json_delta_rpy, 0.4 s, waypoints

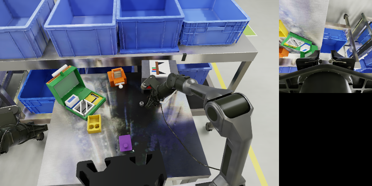R 425 -138 45, 34 35 -87, -71 70 0, 19. L 266 332 160, 64 8 -77, -12 99 0, 27. Camera -116 -6 739, 65 -9 -76, -14 -99 0

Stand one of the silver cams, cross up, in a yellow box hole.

{"right": {"position": {"x": -23.6, "y": 136.7, "z": 40.2}, "rotation": {"roll": 1.0, "pitch": -1.7, "yaw": 15.1}, "grip": 0.00}, "left": {"position": {"x": -0.1, "y": 0.0, "z": -0.1}, "grip": 0.33}}
